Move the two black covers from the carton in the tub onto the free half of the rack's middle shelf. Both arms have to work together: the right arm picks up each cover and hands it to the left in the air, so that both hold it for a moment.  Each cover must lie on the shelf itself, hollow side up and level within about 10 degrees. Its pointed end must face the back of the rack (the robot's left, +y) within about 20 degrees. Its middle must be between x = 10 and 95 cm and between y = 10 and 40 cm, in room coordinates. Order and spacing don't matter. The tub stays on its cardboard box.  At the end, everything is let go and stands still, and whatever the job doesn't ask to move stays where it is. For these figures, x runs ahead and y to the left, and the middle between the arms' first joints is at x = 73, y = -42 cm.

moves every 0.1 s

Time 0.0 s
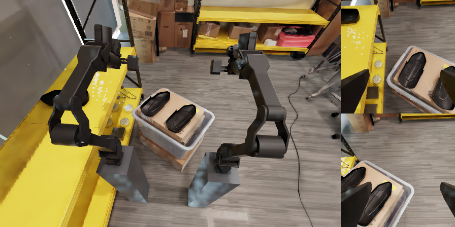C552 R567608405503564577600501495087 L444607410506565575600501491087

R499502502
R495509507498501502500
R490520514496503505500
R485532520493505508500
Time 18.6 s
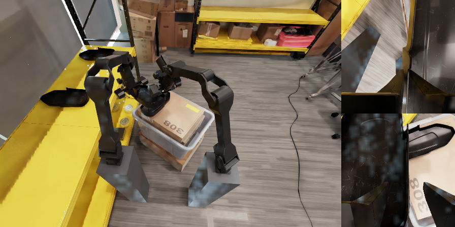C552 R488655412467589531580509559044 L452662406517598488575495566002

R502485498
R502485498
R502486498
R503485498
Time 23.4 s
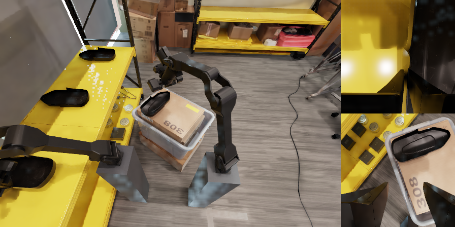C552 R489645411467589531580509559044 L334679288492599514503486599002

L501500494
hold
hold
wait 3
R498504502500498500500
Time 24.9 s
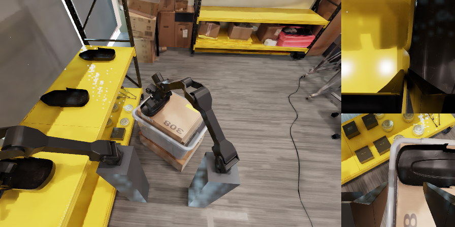C552 R472688425453584528554502584044 L335679287492599514503486599002

R485571502509483502500
R489561498508486502500
R493547496506489501500
R497528497503493500500
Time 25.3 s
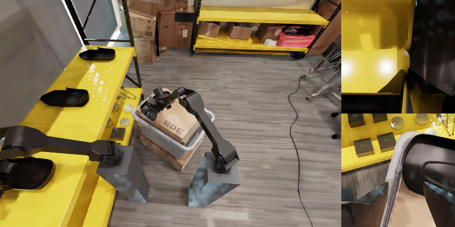C552 R468715424445580525534494594044 L335679287492599514503486599002

R499510499502497500500
hold
hold
hold
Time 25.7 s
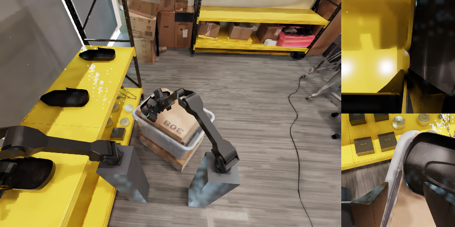C552 R467717424445579525533493594044 L335679287492599514503486599002

hold
R496505502 L500504500
R493510503499501501500 L500508500500499501498
R491511504 L500511500
R493513504 L501512500
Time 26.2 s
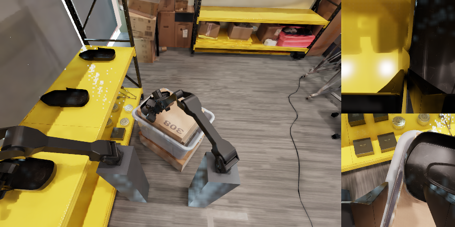C552 R465719425444579525534493594044 L335681287491599514503486599002

R492512505 L500511501
R492512505500501501500 L500511501
R493511504 L500510500
R493511504 L501511500
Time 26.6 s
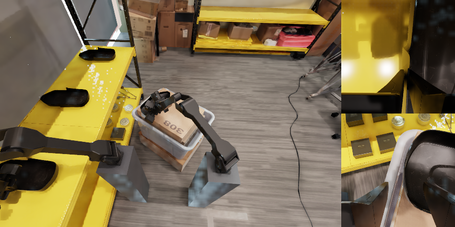C552 R462725426444579526534494594044 L335685287491599514503486599002

R492511505 L500513500
R491511505 L500514500
R492512504 L500514500
R492512505 L500514500
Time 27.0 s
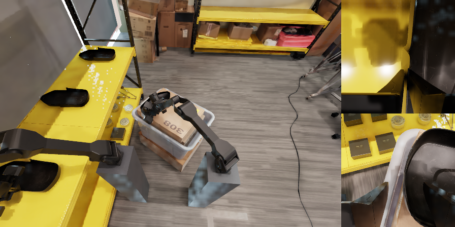C552 R459729428444579526534494594044 L334690287491599514503486599002

R493510504 L501511500
R496506502 L501509501
R498503501 L501508502
R498502501500500500460 L502506502501500499540
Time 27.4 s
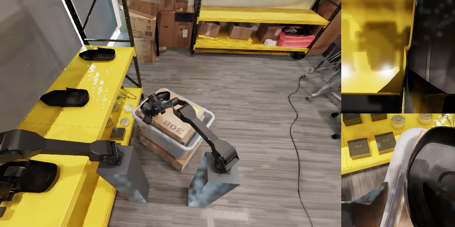C552 R457732428444579526534494594044 L334692286490599514503487599002

R499500501500500500460 L503505501501500499540
R500500500500500500471 L502504501501500499534
R500500500500500500492 L500502500500500500512
hold
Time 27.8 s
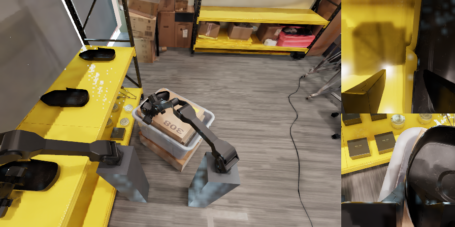C552 R457732429444579526534494594004 L335693287491598515503486599044

hold
hold
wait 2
R500494500 L501494499
R500489500 L502488499
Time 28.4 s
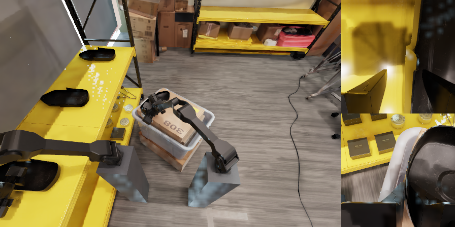C552 R457731428444579526534494594004 L335692287491598515503485599043

R500486500 L502484498
R500485500 L502484497
R500485501 L502485497
R500489501 L501488498
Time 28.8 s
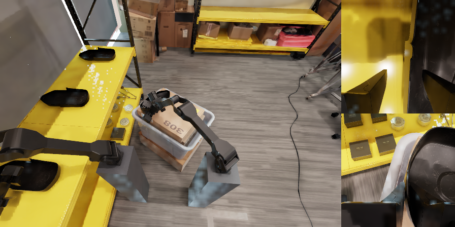C552 R457726429444579526534494594004 L336687286491598515503486599043

R500489500 L501488499
R499486500 L501486498
R500485500 L501485498
R500485501 L502485498
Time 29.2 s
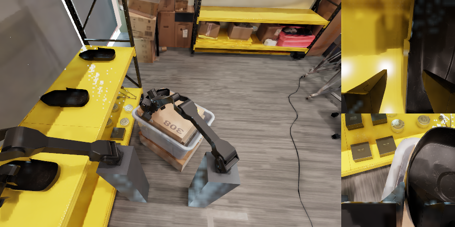C552 R457721429444579526534494594004 L336681285491599515503486599043

R500486500 L502484498
R500489500 L501488498
R500493500 L500493499
R500498500
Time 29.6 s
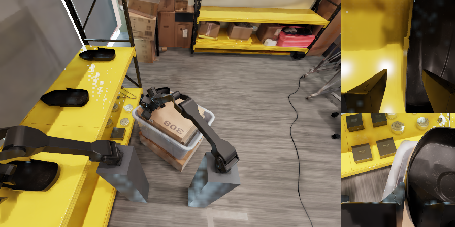C552 R457717429444579526534494594004 L337678285491599515503486599043

hold
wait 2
R499495499
R496485495501498500496
R493470488501495499496
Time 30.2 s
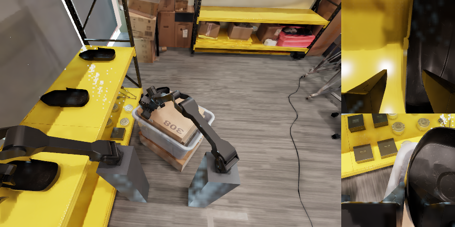C552 R457716428444579525534494594004 L337677285491599515503486599043

R491456480502492498496
R491446472502490498496
R492440464502488498496
R497437458502487498496
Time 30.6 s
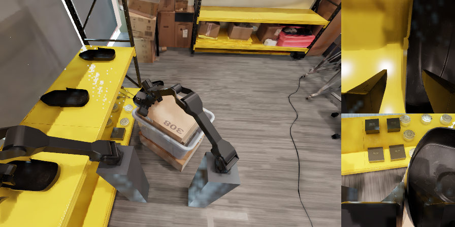C552 R453692416443580519519491598004 L337677285491598515503486599043

R501436453503487498496
R506439449503487498496
R511445447502487498496
R513451449502488499496
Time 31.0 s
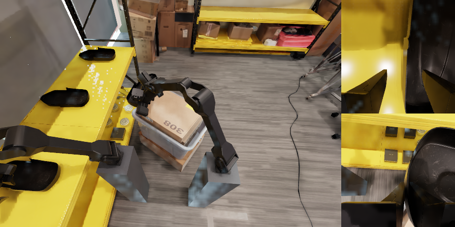C552 R455668396442581511501487599004 L337677285491598515503486599043

R515459454502489499496
R515469461502491499496
R513478470502493499496
R508487483501496500496
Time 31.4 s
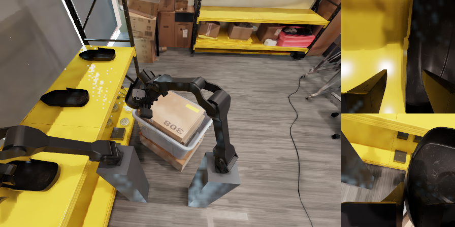C552 R461655383442581506489485598004 L337677285491598515503486599043

R503495493
R501499498
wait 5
L500500502
L497499511501502499500
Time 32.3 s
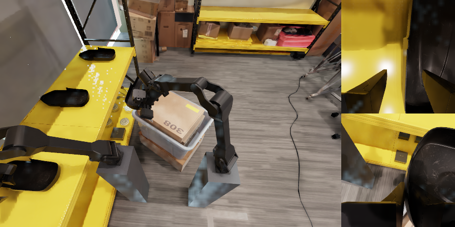C552 R461655381442581506488485598004 L336677285491598515503486599043

L494496521500505499500
L491494532500508500500
L490493544500510500500
L490490553500511499500
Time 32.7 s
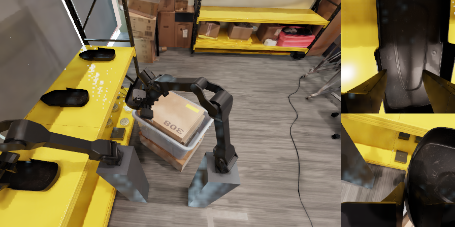C552 R461655381441581506488485598004 L333675299493598516515485598043

L492488563499513499500
L496487570499516499500
L501486577499517499500
L507484584499519499500
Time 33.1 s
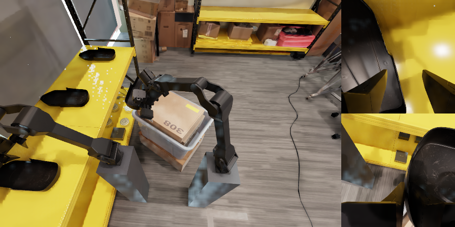C552 R461655381441581506488485598004 L331670324498599516533486593043

L515483588499520499500
L524483589499520499500
L534482591499521500500
L544481589499522500500
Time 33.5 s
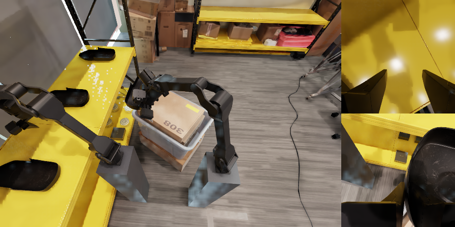C552 R461655381441581506488485598004 L342662364504599514561486578043

L553481587498523500500
L561481580498523500500
L569481573498523500500
L575481565498523500500
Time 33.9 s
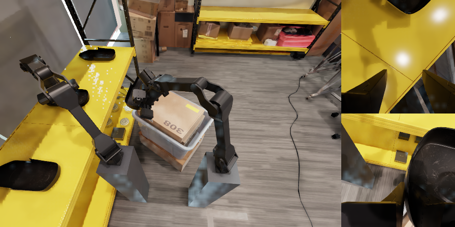C552 R461655381441581506488485598004 L367655396508599510583488555043

L579481557499522500500
L582481547499521500500
L583483537499521500500
L582483528499520501500
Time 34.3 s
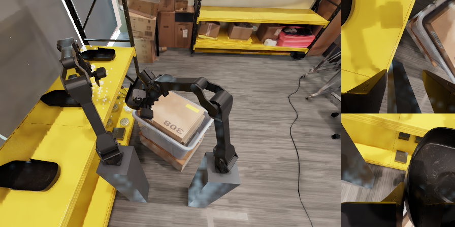C552 R461655381441581506488485598004 L399647415510599505596489527043

L580484519499519501500
L575485512499518501500
L568487506499516501500
L561488501499515501500
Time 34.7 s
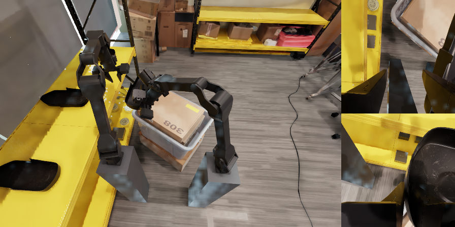C552 R461655381441581506488485598004 L426642419510599502599490506043

L553490497499513501500
L544491495500511501500
L535493495500508500500
L525495496500506500500
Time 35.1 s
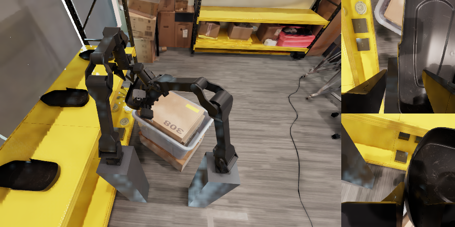C552 R461655381441581506488485598004 L444638418509600500599491490043

L514497498500504500500
L506499499
hold
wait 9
L497506500501499501500
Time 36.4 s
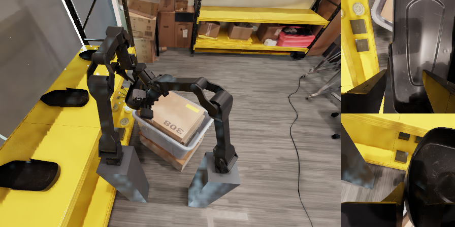C552 R461655381441581506488485598004 L448638417509600500599491487043

L495511501
L494514502502499501500
L495512501502499501500
L496511501502499501500
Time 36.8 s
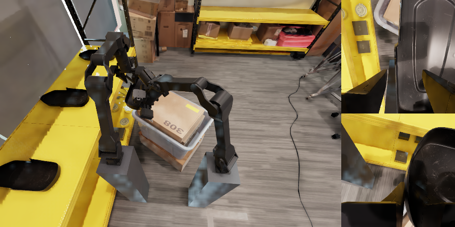C552 R461655381441581506488485598004 L446643418507600502599493488043

L497508501
L497507501
L498507500
L499508500
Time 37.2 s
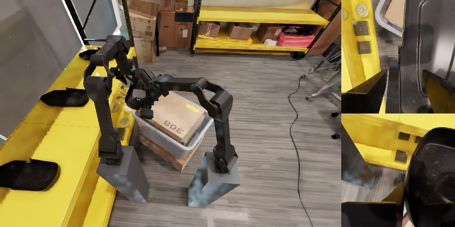C552 R461655381441581506488485598004 L445646418507600503599493489043

L499507500
L499507500
L499506500
L499505501
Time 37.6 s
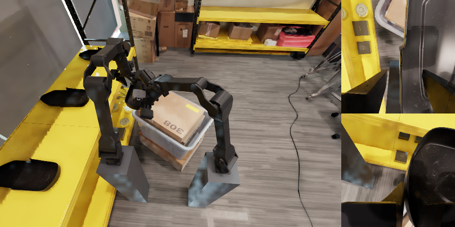C552 R461655381441581506488485598004 L444649418507600503599493489043

L500504501
L500505500
L500505500
L499505501
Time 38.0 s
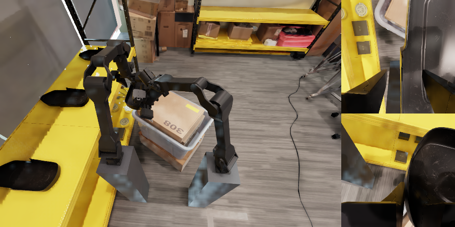C552 R461655381441581506488485598004 L444650418507600503599493489043

L499504501
L499504500
L499504500
L499505501
